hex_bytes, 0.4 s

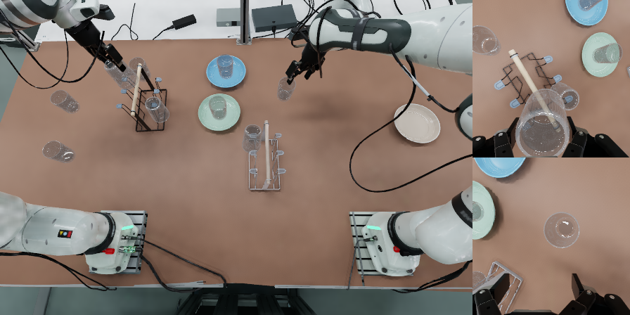R 228 745 577, -21 97 -12, 87 24 43, 88. L -445 634 562, 21 97 -10, 86 -23 -45, 69. Camera 936, -2 95 32, 100 2 0

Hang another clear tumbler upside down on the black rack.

8028AC9136BB7FE7D600079B6D18649397EE8DEAC7
